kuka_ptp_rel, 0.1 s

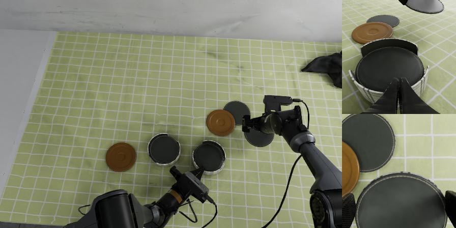R joints 8 100 -65 -5 39 13, 390 -250 82, 34 -1 -94, -2 -100 0, 96. L joints -69 114 -32 -32 -60 6, 233 -54 45, 71 -62 -34, -65 -76 1, 0. Camera 17 44 931, 43 1 -90, 5 -100 1

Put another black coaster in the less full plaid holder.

R: PTP_REL {A1 3.01, A2 -0.57, A3 0.84, A4 -1.99, A5 -0.30, A6 4.23}
R: GRIP(90.8)
L: PTP_REL {A1 0.17, A2 -0.05, A3 0.07, A4 0.44, A5 0.06, A6 -0.09}
